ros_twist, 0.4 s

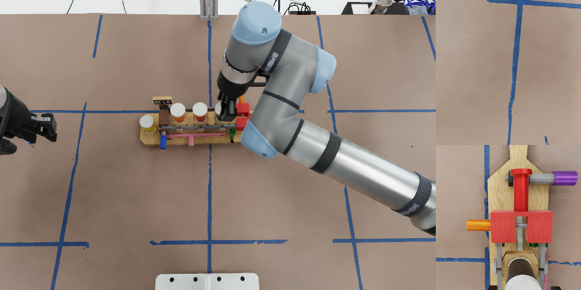R 534 -40 138, -1 17 -98, -100 -1 1, 57. L 441 401 171, 0 -1 -100, -7 100 -1, 42. Camera 173 -11 813, 35 -2 -94, -2 -100 2

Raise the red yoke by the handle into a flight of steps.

right_twist: {linear: {x: -0.025, y: -0.065, z: 0.014}, angular: {x: -0.23, y: -0.18, z: 0.46}}
right_gripper: {position: 0.058}
left_twist: {linear: {x: 0.045, y: -0.252, z: 0.001}, angular: {x: -0.05, y: 0.00, z: 0.77}}
left_gripper: {position: 0.042}
